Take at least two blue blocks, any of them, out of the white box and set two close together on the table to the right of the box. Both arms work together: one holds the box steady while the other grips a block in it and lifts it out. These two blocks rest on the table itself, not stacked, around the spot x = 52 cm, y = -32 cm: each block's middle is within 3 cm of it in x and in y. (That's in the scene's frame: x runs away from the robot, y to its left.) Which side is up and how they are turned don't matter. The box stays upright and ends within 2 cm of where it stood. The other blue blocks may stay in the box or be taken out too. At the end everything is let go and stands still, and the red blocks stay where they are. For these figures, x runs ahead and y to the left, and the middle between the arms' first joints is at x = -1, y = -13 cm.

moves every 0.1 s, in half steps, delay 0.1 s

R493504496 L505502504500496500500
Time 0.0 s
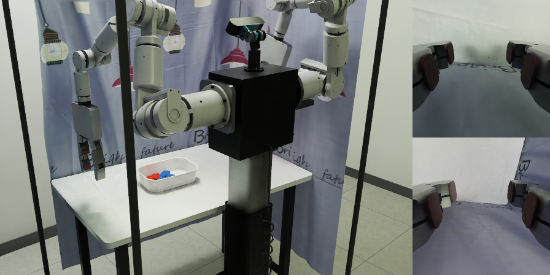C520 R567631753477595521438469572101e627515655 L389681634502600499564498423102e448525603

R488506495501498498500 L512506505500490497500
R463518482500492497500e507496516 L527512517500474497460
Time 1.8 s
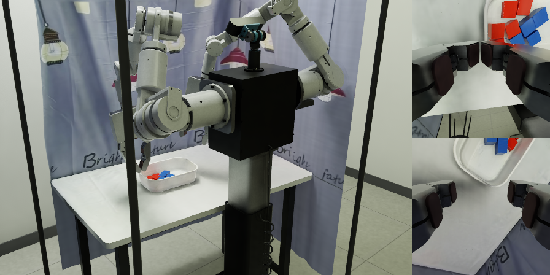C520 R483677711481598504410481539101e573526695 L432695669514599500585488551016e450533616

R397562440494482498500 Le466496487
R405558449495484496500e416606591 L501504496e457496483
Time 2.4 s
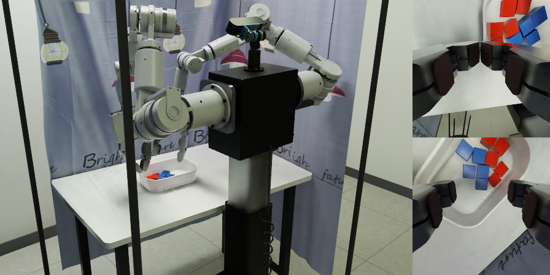C520 R457692698482598498405483527101e552554717 L431695669514599499585488552017e444532613

R493508489 L504500501
Re500512513
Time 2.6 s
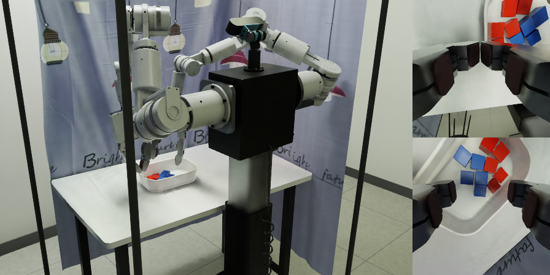C520 R457693696482598497405484527101e551558719 L432695669515599500585487551017e442532612

Re500510513
hold
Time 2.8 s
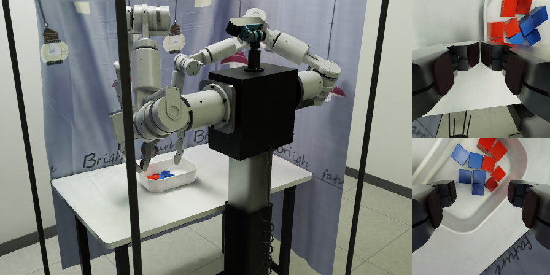C520 R456692697482598498405483527101e551558720 L431695669514599500585488551017e441532612

hold
hold
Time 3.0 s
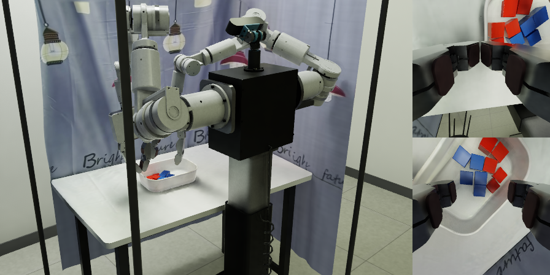C520 R457693696482598497405484527101e551559720 L432695669514599500585488551017e441532611

hold
hold
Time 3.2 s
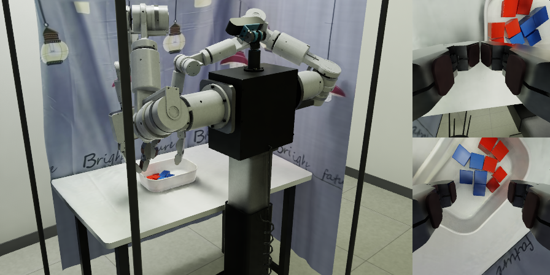C520 R456693697482598497405484527101e551559720 L432695669514599500585488551017e440532611

hold
hold
